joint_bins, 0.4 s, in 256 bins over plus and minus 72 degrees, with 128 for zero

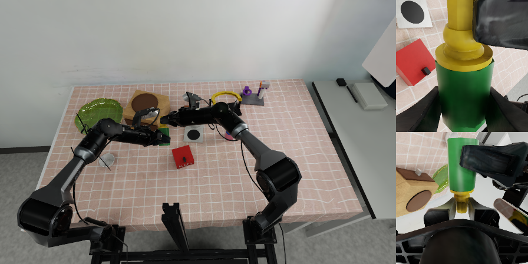R joints 27 95 -80 66 46 -27, 332 46 299, 23 87 -43, -47 49 74, 19. L joints -18 79 -66 -47 58 14, 272 56 258, 21 -71 -67, -34 -70 63, 39. Camera -158 -44 950, 55 -3 -83, -6 -100 0

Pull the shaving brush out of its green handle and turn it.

126 132 118 125 132 133 36 128 128 128 129 128 127 67
